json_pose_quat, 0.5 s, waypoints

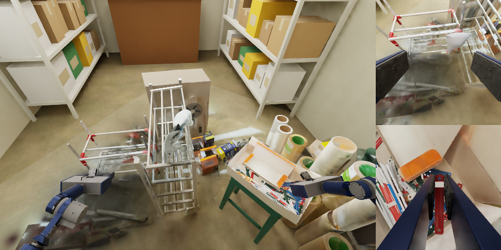R 523 -498 516, 52 -1 -85, 19 -97 13, 11. L 574 382 500, 74 1 -67, -1 -100 -2, 86. Base. Camera 119 -1 1243, 73 -1 -68, 0 -100 2
{"right": {"position": [0.523, -0.498, 0.516], "rotation": [0.037, 0.956, 0.108, 0.269], "gripper": 0.011}, "left": {"position": [0.574, 0.382, 0.500], "rotation": [0.006, -0.915, 0.008, -0.404], "gripper": 0.086}, "base": [0.000, 0.000, 0.000]}

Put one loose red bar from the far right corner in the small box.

{"right": {"position": [0.615, -0.402, 0.519], "rotation": [0.047, 0.947, 0.155, 0.278], "gripper": 0.000}}
